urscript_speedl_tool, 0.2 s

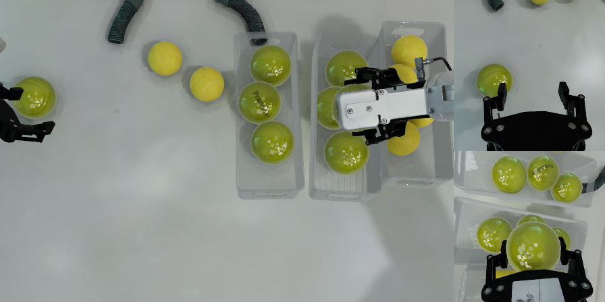R 176 731 280, -48 85 24, -16 -35 92, 63. L -286 746 282, 50 79 36, 70 -11 -71, 70. Camera 867, -1 96 28, 100 1 0

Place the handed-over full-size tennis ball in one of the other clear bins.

speedl(in_tool([-0.043, -0.017, 0.038, -0.01, -0.08, 0.03]), a=5) # right
rq_move(77) # right
speedl(in_tool([-0.096, -0.199, 0.052, 0.48, -0.11, 0.00]), a=5) # left
rq_move(0) # left
